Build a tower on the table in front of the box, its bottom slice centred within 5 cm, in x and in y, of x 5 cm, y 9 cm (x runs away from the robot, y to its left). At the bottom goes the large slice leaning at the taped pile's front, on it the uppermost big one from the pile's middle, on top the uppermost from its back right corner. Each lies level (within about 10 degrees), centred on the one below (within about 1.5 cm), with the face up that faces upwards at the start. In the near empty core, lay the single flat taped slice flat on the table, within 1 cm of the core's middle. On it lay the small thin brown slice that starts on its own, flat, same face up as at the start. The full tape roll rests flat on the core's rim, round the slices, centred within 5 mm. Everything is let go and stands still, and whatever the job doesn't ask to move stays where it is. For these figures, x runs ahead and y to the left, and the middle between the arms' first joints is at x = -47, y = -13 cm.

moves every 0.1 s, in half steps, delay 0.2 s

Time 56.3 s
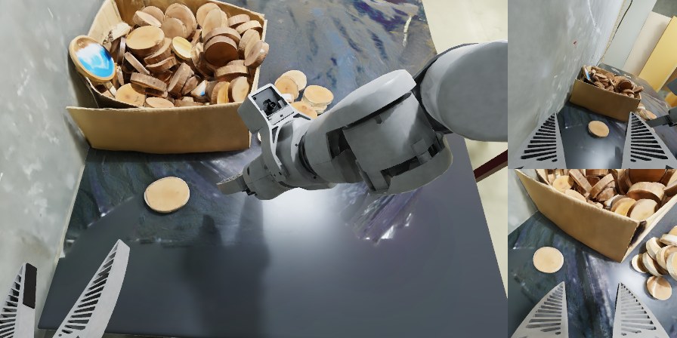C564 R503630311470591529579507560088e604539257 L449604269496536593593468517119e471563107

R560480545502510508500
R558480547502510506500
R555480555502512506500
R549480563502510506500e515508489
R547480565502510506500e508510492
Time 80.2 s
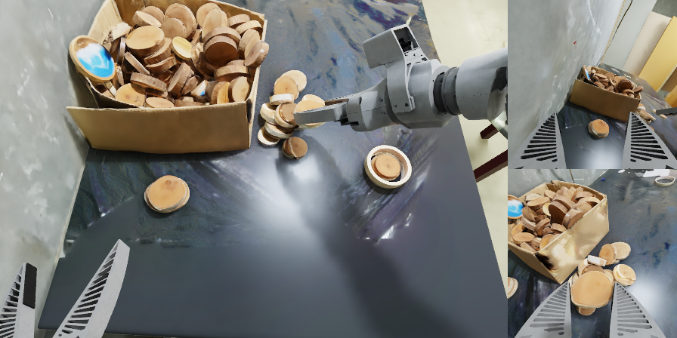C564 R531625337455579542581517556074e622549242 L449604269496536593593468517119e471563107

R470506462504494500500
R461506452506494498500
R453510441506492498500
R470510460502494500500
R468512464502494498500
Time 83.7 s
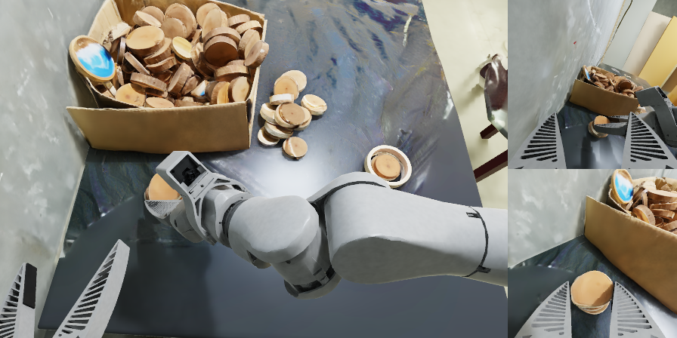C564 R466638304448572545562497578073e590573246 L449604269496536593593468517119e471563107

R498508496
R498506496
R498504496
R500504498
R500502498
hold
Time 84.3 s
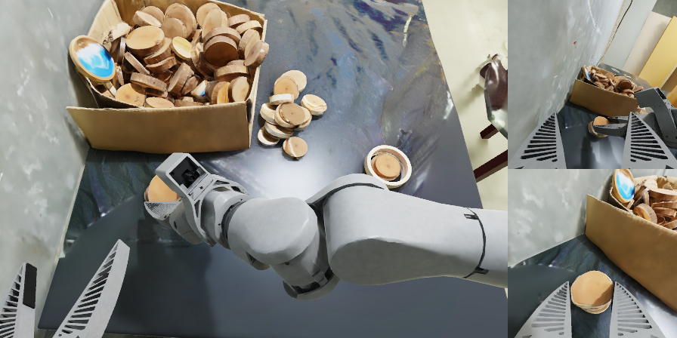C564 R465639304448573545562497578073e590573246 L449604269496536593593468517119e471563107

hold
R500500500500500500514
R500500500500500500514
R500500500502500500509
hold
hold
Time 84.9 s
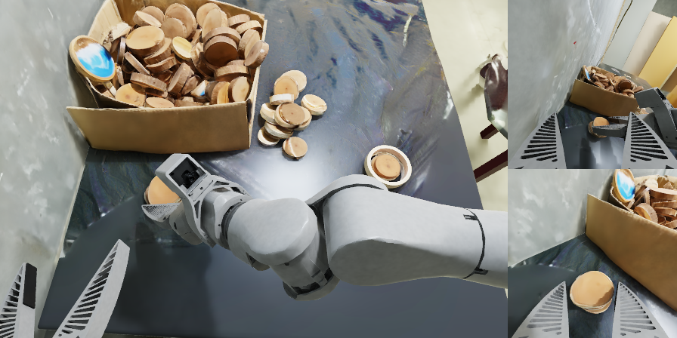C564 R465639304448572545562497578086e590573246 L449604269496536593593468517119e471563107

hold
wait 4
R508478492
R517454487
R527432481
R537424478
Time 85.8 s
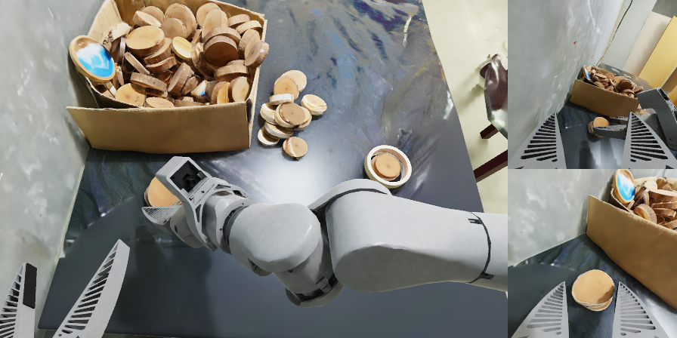C564 R467636301448572545562497578086e592572246 L449604269496536593593468517119e471563107

R546426470
R552428469e546482492
R548438470e542482492
R544452468
R525470483
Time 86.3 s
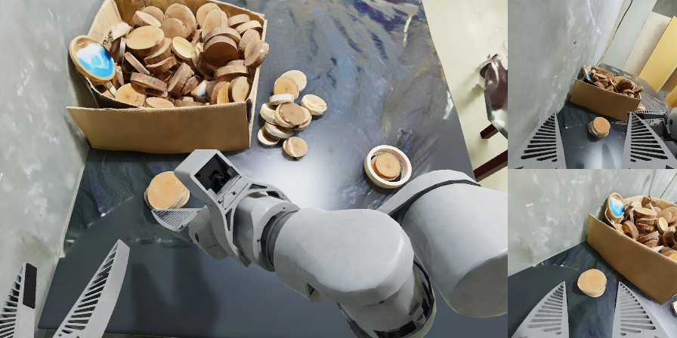C564 R477618293447572545562497578086e601567246 L449604269496536593593468517119e471563107

R510484501
R502494502
R500494502
R500494502
R500494502
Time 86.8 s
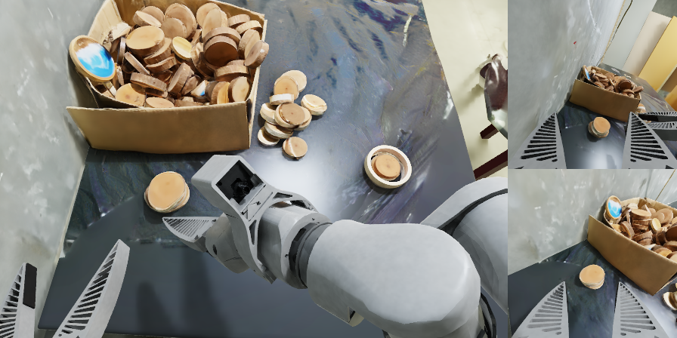C564 R481615291448572545562496578086e605566245 L449604269496536593593468517119e471563107

R500496502
hold
hold
hold
hold
hold
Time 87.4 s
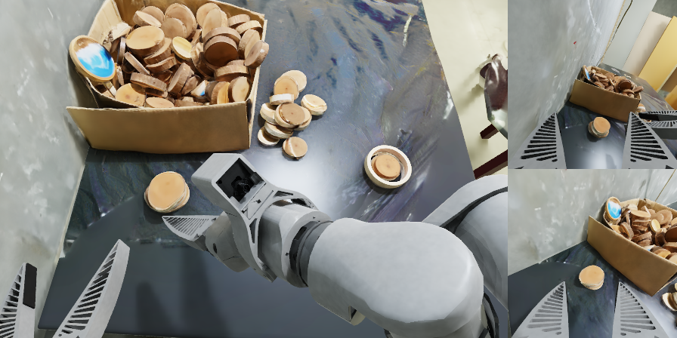C564 R481614291448572545562496578086e605565245 L449604269496536593593468517119e471563107

hold
hold
hold
hold
hold
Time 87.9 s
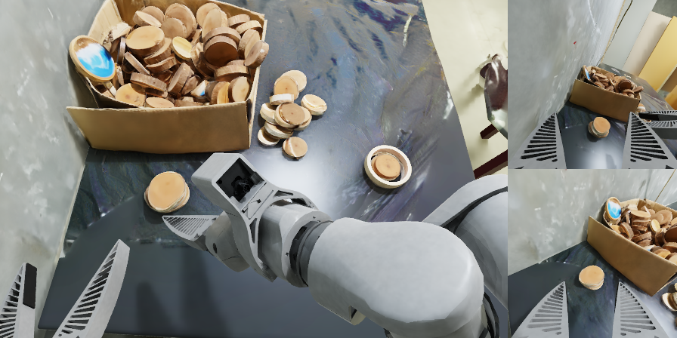C564 R481614291448572545562496578086e605565245 L449604269496536593593468517119e471563107

hold
hold
hold
hold
hold
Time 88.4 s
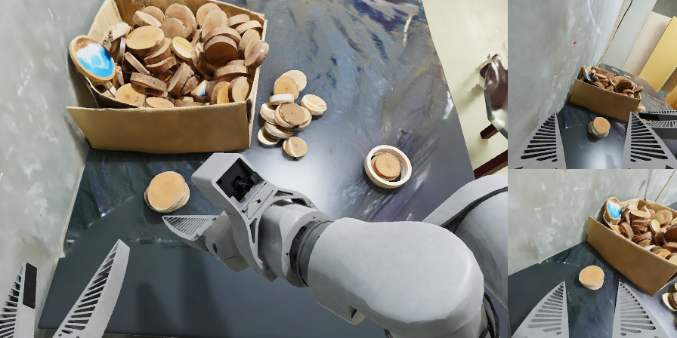C564 R481614291448572545562496578086e605565245 L449604269496536593593468517119e471563107

done
